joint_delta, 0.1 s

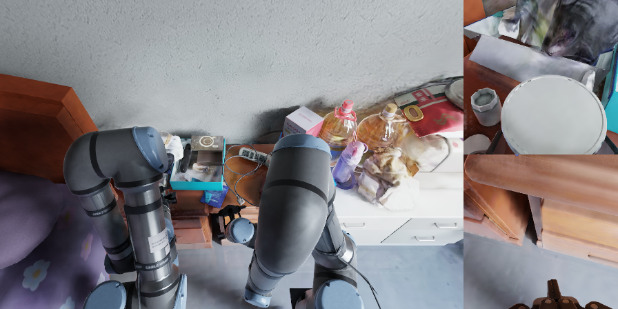R joints -16 -116 -151 10 74 54, 305 -17 291, 34 13 -93, 29 -96 -3, 0. L joints -82 -129 -160 73 102 -9, 414 289 414, 75 33 -58, 40 -92 0, 87. Camera -98 -43 1299, 64 2 -77, 1 -100 -2

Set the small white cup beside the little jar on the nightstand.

L477590486396525469501
